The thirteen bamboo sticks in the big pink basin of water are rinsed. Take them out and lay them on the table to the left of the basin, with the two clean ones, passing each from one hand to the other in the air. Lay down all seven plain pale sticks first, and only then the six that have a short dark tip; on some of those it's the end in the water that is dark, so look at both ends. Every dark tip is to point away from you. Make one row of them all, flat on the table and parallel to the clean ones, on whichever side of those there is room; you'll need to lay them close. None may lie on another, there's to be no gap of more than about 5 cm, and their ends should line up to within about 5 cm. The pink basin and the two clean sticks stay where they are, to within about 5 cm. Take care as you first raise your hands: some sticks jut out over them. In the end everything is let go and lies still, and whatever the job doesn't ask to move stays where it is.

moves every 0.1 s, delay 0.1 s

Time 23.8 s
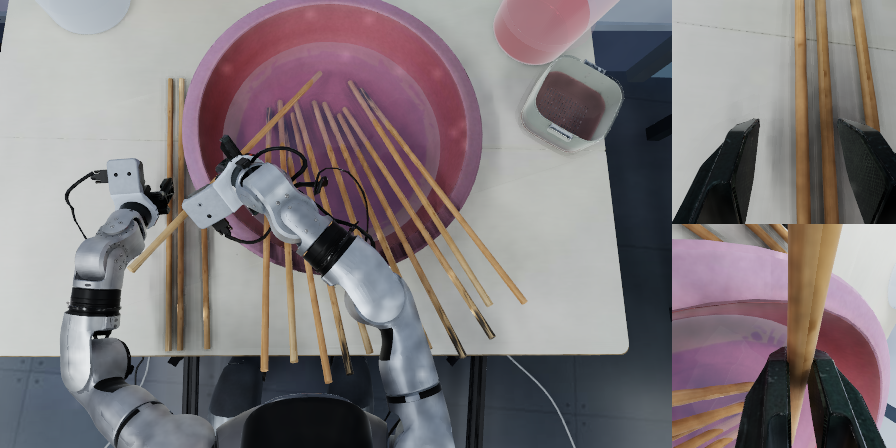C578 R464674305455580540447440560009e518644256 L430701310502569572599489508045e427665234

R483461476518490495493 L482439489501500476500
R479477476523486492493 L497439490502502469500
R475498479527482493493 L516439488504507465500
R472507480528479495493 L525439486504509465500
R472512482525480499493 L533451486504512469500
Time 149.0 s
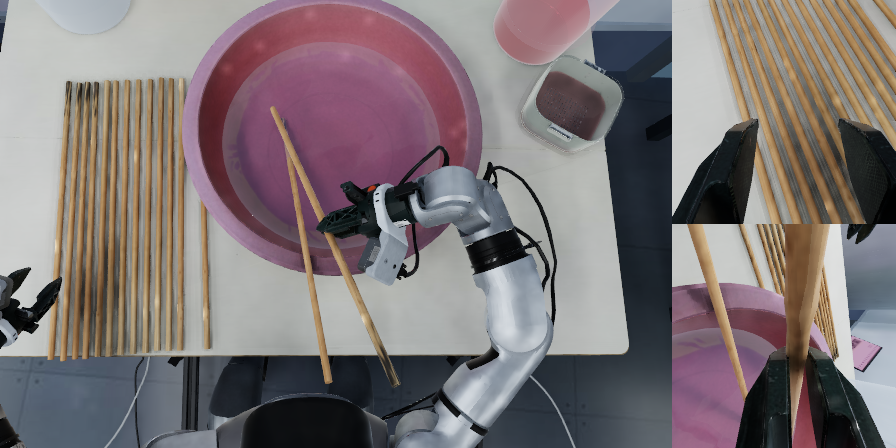C578 R501652278420559487439423519009e556634249 L399685267523559577595502469046e418656196

R474451483486488535493 L526471500517525504500
R474460485480488531493 L528471498518525506500
R475468486475488527493 L529471497518524507500
R476475487471488522493 L531473495518523508500
R477478488469487519493 L533473495519524509500
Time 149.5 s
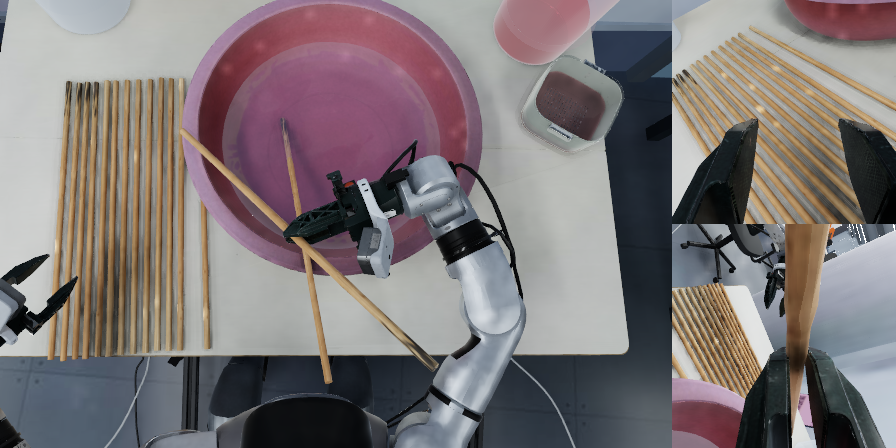C578 R491640273408520466469411534009e552640253 L411673268547542577579520441046e418659196

R476482487468485515493 L534474494520523509500
R477484488467484512493 L534475493520523509500
R480487490470485509493 L532477492518520508500e499497501
R483488491472486507493e483520504 L528479492516517507500e499494500
R488490493479489505493e488518502 L522486493511513505500
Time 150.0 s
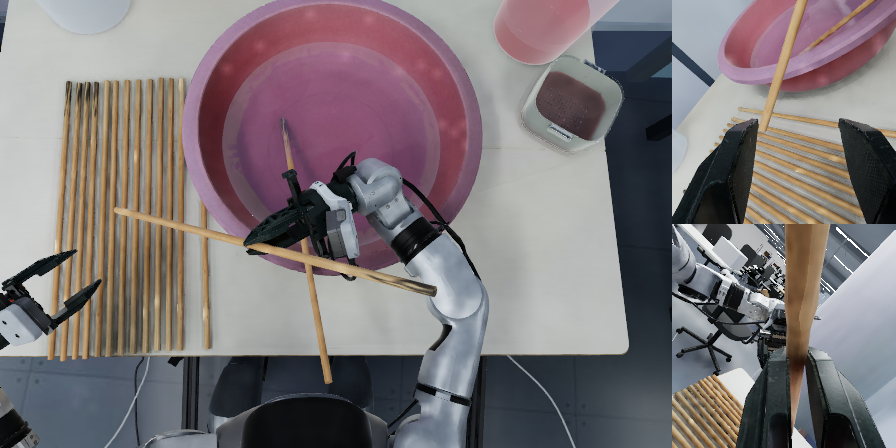C578 R479636268416483448471433569009e543648257 L427660267569528567548552429046e418662198

R491490493485491504493 L516488495509509503500
R496490495493494503493 L509494496504505501500
R499492497496497503493 L504498497
R502492498498498504493
R502492497499499504493
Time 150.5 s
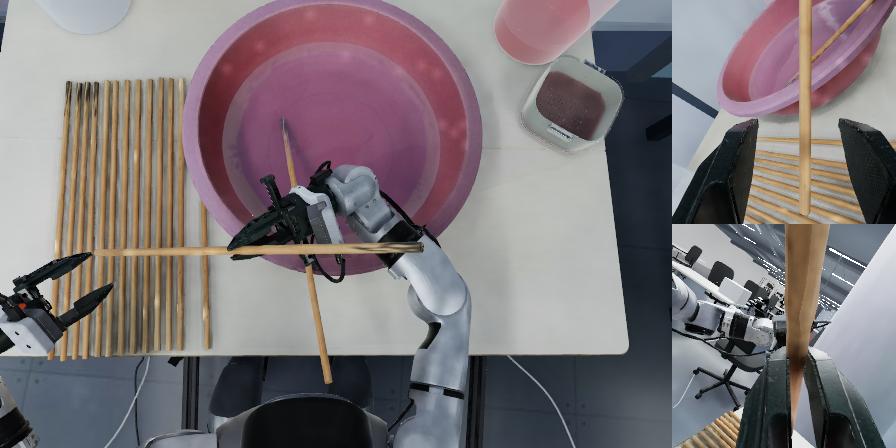C578 R475636267421473445466445576009e539652257 L432656266574525562538561430046e418661199

R502492497499499504493
R502493497499499504493
R502493498499499504493
R502493497499499503493
R502493497500498503493
